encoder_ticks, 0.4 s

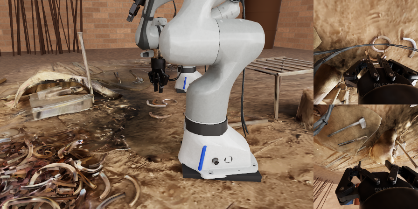R joints -3 -64 -6 -160 -2 127 -7, 354 -431 406, 50 1 -86, -2 100 0, 88. L joints -80 17 7 -132 -4 150 -115, 160 -122 68, 0 -1 -100, -72 69 -1, 32. Camera 98 936 383, 6 -94 -35, -100 -6 0
2015,1324,1980,224,2026,3490,1973,88,1136,2247,2132,551,1998,3750,744,32

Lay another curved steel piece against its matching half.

2015,1324,1980,224,2026,3490,1973,88,1099,2253,2195,564,1965,3734,480,31
